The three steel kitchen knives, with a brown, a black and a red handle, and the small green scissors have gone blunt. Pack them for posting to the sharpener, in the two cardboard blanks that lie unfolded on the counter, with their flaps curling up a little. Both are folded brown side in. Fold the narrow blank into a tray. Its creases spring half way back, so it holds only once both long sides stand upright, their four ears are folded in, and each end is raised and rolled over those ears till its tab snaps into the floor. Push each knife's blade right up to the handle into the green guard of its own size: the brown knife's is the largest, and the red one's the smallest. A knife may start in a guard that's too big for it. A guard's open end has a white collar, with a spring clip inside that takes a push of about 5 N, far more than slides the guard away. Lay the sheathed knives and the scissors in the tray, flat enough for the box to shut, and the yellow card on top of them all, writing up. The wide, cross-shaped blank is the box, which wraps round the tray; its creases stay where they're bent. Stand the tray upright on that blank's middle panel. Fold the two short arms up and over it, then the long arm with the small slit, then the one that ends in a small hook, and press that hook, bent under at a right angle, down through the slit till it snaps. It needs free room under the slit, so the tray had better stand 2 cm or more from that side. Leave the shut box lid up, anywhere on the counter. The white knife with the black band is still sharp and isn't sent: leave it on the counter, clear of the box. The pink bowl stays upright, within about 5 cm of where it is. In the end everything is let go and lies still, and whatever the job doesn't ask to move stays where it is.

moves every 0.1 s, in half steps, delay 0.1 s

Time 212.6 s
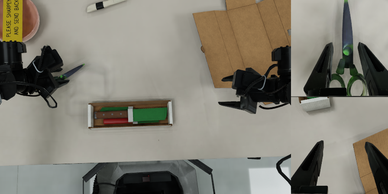C579 R549698293430570514519500598055 L443715307550582529551499414035

L620482428502540496490
L620484428502540496490
L620484428502540494490
L620482428504540492490
L620482428504540492490
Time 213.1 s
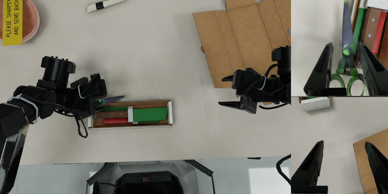C579 R549698293430570514519500598055 L472714289558581510519498402035

L574484456504526494490
L529488485502510496490
L500492504
L500490504
L500490504
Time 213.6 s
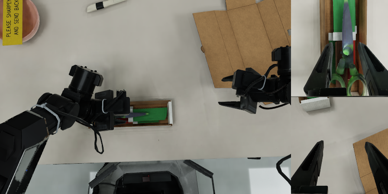C579 R549698293430570514519500598055 L484713280561579501504499400035

L500490504
L502492504
L502494502
L500496502
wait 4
L500508500
L500514500
L500520500
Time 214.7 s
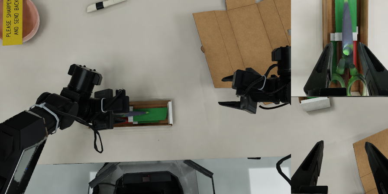C579 R549698293430570514519500598055 L484712281562579502504500400035

L500522498
L500522498
L500522498
L500518500
L498514498
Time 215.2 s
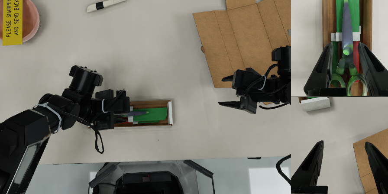C579 R549698293430570514519500598055 L485715282562579503504500400035

L498508498
L500506498
L500504500
L500504498
L500504498
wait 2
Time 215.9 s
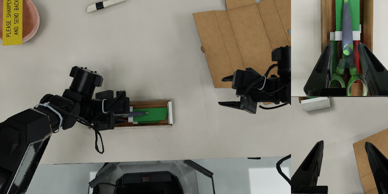C579 R549698293430570514519500598055 L484717281562579502504499400035

hold
hold
L500500500502502500514
L500500500502500500512
L500500500500500500510
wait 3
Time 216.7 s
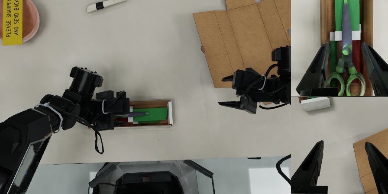C579 R549698293430570514519500598055 L484717281562579502504500400046

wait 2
L500464500
L498426502
L473420529502484502500
L447436549502468508500
L415466568497454514508
L400482577495446514508
